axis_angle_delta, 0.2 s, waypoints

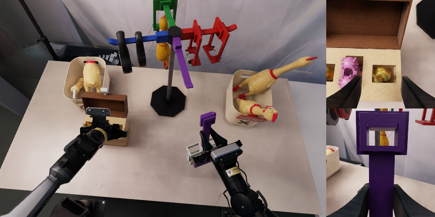R 274 -132 296, 90 42 -15, 42 -91 1, 26. L 302 221 201, 58 0 -81, 0 -100 1, 49. Camera 53 10 902, 44 2 -90, 9 -100 2

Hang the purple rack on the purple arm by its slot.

right position: 0.1 2.0 4.6; rotation: 0.30 -0.88 -0.36 8.7; gripper: 0.0
left position: 0.0 0.0 0.0; rotation: 0.44 0.11 -0.89 0.5; gripper: 5.0
